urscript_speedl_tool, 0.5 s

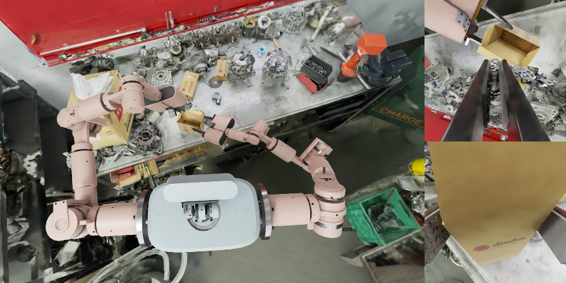R -67 1106 495, -77 45 45, 48 -5 88, 73. L -133 904 474, 36 91 19, -92 38 -10, 7. Camera 1253, 0 94 34, 100 0 0

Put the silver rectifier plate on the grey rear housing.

speedl(in_tool([-0.034, 0.013, 0.019, 0.01, -0.01, 0.05]), a=5) # right
rq_move(154) # right
speedl(in_tool([-0.036, 0.025, 0.008, 0.02, -0.17, -0.41]), a=5) # left
rq_move(255) # left
